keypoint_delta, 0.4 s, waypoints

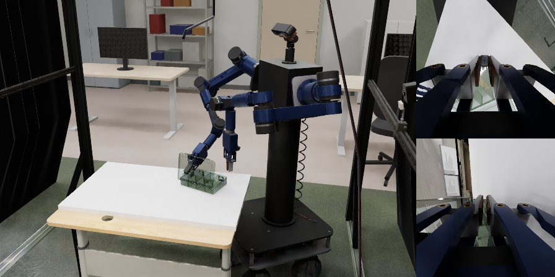R -108 843 1828, -47 34 -82, 12 94 33, 5. L 104 791 1754, 0 100 0, 40 -1 -92, 12. Camera 882, 0 34 94, 100 0 0

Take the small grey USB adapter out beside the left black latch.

R502501500501505502500495499 L518504506505499509495499490
